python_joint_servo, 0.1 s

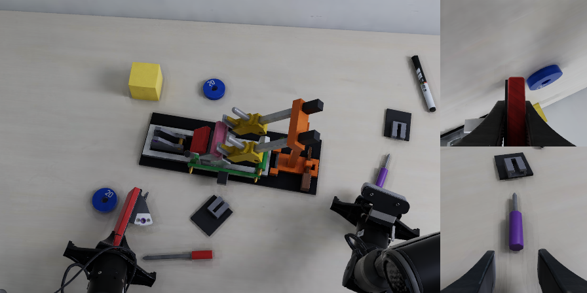R joints 24 111 -16 42 -58 -1, 326 -294 36, 81 -26 -52, -31 -95 0, 34. L joints -81 90 -11 74 50 53, 182 202 50, 75 14 -65, 17 90 39, 14. Camera -1 -14 951, 40 4 -91, 10 -99 0
right.servo_j([0.426, 1.930, -0.277, 0.729, -1.004, -0.009])
right.gripper.move(0.034)
left.servo_j([-1.420, 1.571, -0.200, 1.295, 0.873, 0.922])
left.gripper.move(0.014)

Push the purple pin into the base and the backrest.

right.servo_j([0.426, 1.930, -0.287, 0.741, -1.007, -0.010])
right.gripper.move(0.035)
left.gripper.move(0.000)
